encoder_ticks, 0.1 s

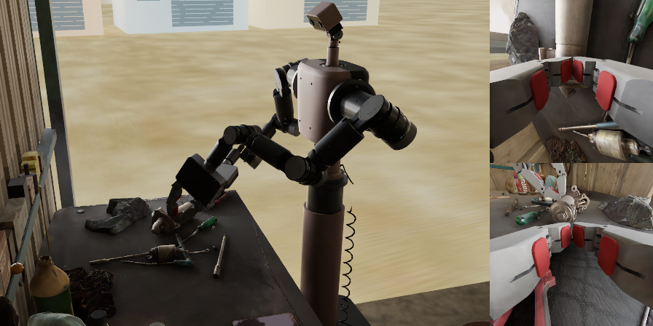R joints -107 67 -123 84 -35 24 -144, 479 -151 22, 62 74 -25, 77 -64 1, 13. L joints -130 -105 148 -70 -16 69 69, 579 16 55, 42 -40 -81, -59 56 -58, 11. Torso joints 90. Base. Camera 751 1659 856, -24 -91 -34, -97 25 0
826,2814,654,3000,1652,2324,409,13,570,849,3729,1257,1871,2835,2837,11,90,0,0,2048

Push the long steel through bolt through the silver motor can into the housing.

828,2820,655,2992,1653,2326,406,12,567,843,3730,1266,1868,2839,2835,11,90,0,0,2048
